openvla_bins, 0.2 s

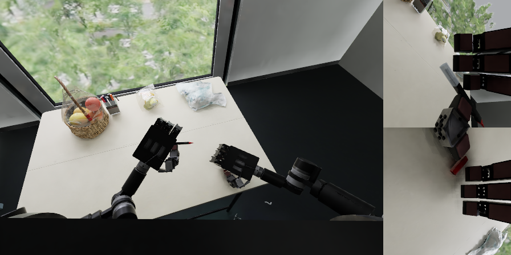R 160 204 906, -75 55 36, -25 -75 61, 34, tips -23 93 159, -26 123 151, -38 146 130, -36 167 106. L -74 53 783, 89 -1 45, 17 93 -34, 7, tips -18 -100 155, -23 -117 136, -38 -122 102, -39 -140 76. Base. Camera 863, -1 -59 -81

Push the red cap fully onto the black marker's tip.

128 130 130 128 127 127 8 129 128 127 131 119 119 131 102 105 130 102 106 128 128 128 128 128 128 13 128 128 128 128 128 128 128 128 128 128 128 128 128 128 127
